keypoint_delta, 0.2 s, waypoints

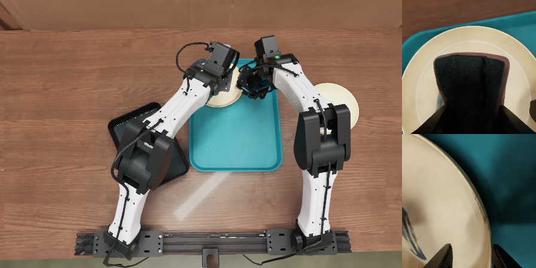R 127 856 436, -37 91 19, 82 42 -39, 31. L 45 803 455, 15 82 56, 98 -3 -22, 36. Camera 900, -1 95 31, 100 1 0

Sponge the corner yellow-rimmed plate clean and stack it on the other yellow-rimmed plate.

R500516494507506490500500492 L503501499463501508533499492
